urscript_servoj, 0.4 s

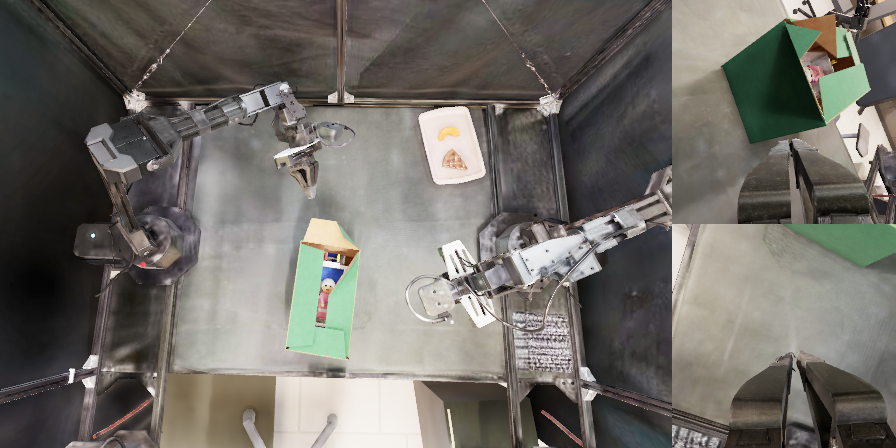R joints 24 -27 28 -1 69 3, -111 -200 229, -13 31 -94, 93 37 0, 0. L joints 41 23 1 -56 94 63, 103 64 170, -83 -30 -46, -55 39 74, 0. Camera -144 -1 987, 21 1 -98, 2 -100 -1
servoj([0.4187, -0.4780, 0.4899, -0.0161, 1.1983, 0.0470]) # right
rq_move(255) # right
servoj([0.7075, 0.3979, 0.0245, -0.9832, 1.6415, 1.1001]) # left
rq_move(255) # left

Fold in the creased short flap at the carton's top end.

servoj([0.7048, 0.4100, 0.0381, -0.9960, 1.6399, 1.1240]) # left
